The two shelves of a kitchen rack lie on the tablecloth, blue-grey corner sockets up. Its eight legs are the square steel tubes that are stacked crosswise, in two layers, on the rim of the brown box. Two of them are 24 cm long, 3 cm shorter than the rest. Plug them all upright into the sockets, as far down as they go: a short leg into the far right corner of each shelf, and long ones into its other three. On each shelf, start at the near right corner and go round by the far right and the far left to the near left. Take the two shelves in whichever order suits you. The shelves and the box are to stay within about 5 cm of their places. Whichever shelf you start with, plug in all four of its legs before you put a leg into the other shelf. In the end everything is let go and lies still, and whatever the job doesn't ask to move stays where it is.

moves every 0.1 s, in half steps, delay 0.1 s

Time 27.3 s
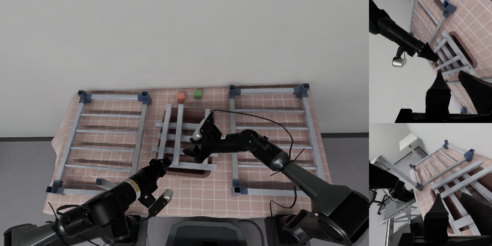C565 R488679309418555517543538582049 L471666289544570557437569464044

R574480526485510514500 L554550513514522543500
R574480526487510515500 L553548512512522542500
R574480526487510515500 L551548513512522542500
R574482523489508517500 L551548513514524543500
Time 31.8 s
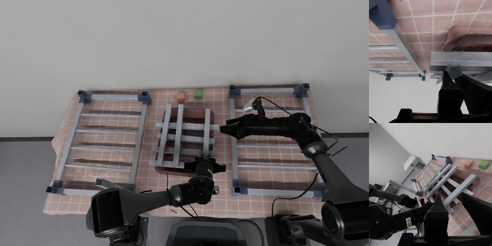C565 R518674323412542524547561564049 L502708307507576565401499512020

L496504499
L494486484
L492468468
L492456458
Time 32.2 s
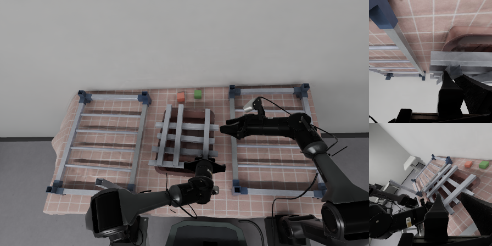C565 R518674323412542524547561564049 L501708306507576564401500511020

L493446457
L498440460
L500436464
L504448476
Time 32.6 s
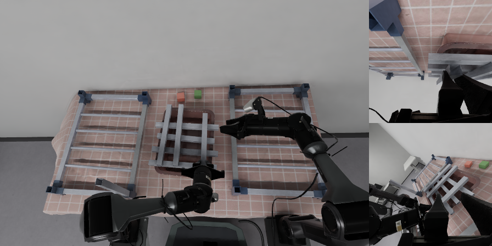C565 R518674323412542524547561564049 L499703299505577563400499510020

L505464486
L506474495
L507476497
L507478497
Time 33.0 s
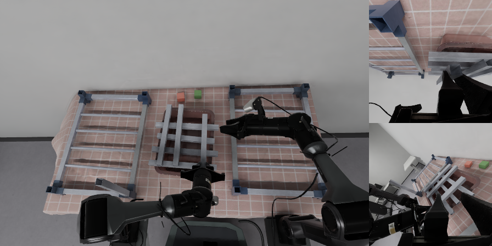C565 R518674323412542524547561564049 L499700297505577563400498510020

L508476498
L506482499
L504488501
L502494501
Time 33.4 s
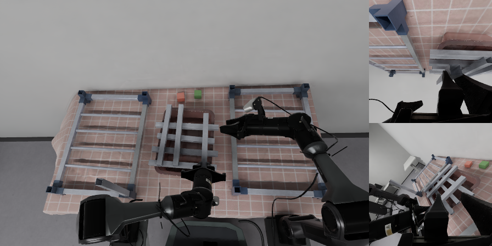C565 R518674323412542524547561564049 L500698297506577564401499510020

hold
hold
hold
L493486500497494493490
L485472497495488489490
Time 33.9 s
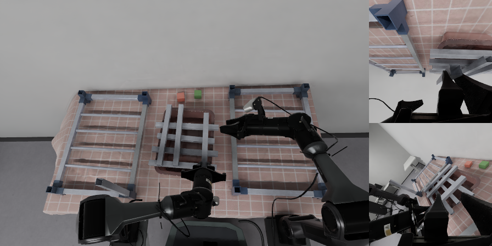C565 R518674323412542524547561564049 L500697297506577564401499510020

L476466508491476482490
L468470519487466477490
L465476530486460474490
L466480535486458471490
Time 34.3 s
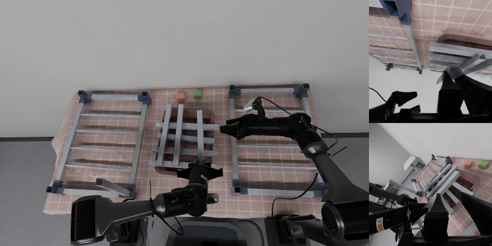C565 R518674323412542524547561564049 L497692298507578562400509500020

L469482535487458469490
L471484536487458469490
L474484535488460468490
L476484535488460468490
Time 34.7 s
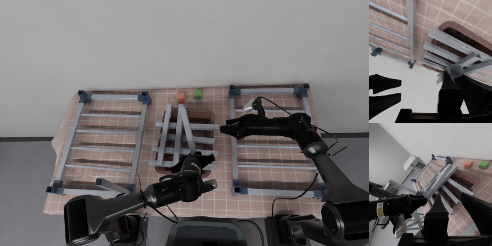C565 R518674323412542524547561564049 L491688304505581558405522477020

L478482533489460466490
L480480533489460463490
L483480532489462463490
L485480533490462462490
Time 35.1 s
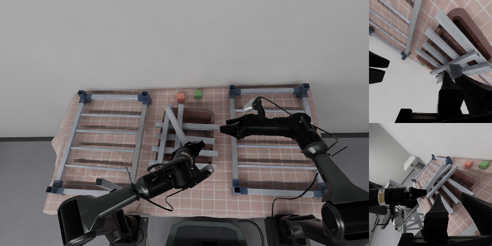C565 R518674323412542524547561564049 L486685309504583555417534455020

L486478532491462463490
L486478532491462463490
L488476533493462461490
L488476533493462461490
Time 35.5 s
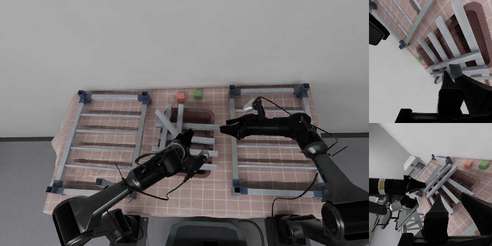C565 R518674323412542524547561564049 L482682314507585552435544438020

L489474534493462461490
L489472534493462461490
L488472535494462459490
L488470535494462459490
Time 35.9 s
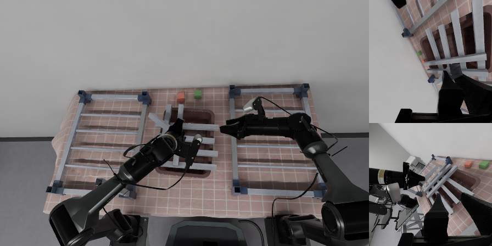C565 R518674323412542524547561564049 L478678319511585551458550424020

L487470537494462459490
L486468539494462459490
L487468540496462459490
L486468541496462459490
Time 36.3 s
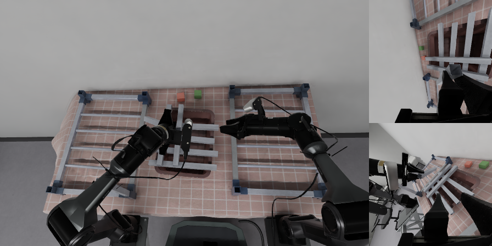C565 R518674323412542524547561564049 L474674325516585550484552416020

L485468543496460459490
L483466546496460459490
L482468548496462459490
L481470553496462459490
